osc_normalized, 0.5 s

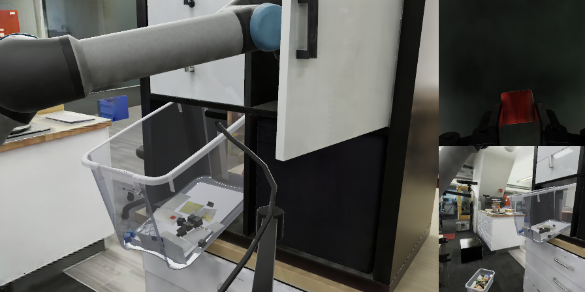R 839 -296 407, 56 -13 -82, -38 -92 -11, 23. Camera -113 -741 570, 77 57 -28, 59 -80 0

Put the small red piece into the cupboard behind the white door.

[0.005, -0.003, -0.030, 0.000, 0.000, 0.000, 1.00]
